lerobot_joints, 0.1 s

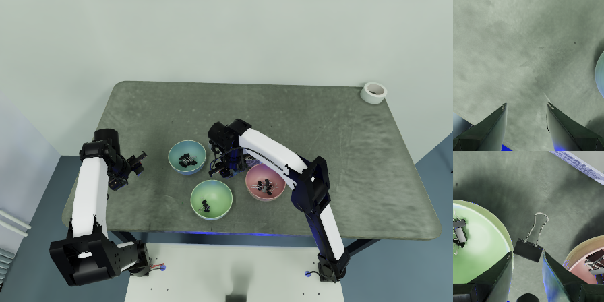R joints 48 125 117 -80 -3 16, 289 22 109, -4 5 -100, 53 -85 -6, 26. L joints 13 69 64 -69 4 -29, 238 345 163, 24 0 -97, 65 -74 16, 35. Camera -162 34 922, 56 0 -83, 2 -100 1
{"right_j1.pos": 48.2, "right_j2.pos": 125.2, "right_j3.pos": 117.4, "right_j4.pos": -79.9, "right_j5.pos": -2.7, "right_j6.pos": 15.6, "right_grip.pos": 29, "left_j1.pos": 13.3, "left_j2.pos": 69.2, "left_j3.pos": 63.9, "left_j4.pos": -69.4, "left_j5.pos": 3.7, "left_j6.pos": -29.0, "left_grip.pos": 40}

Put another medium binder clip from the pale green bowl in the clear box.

{"right_j1.pos": 43.6, "right_j2.pos": 127.2, "right_j3.pos": 121.2, "right_j4.pos": -81.4, "right_j5.pos": -3.5, "right_j6.pos": 17.9, "right_grip.pos": 0, "left_j1.pos": 13.3, "left_j2.pos": 69.2, "left_j3.pos": 63.9, "left_j4.pos": -69.4, "left_j5.pos": 3.7, "left_j6.pos": -29.0, "left_grip.pos": 39}
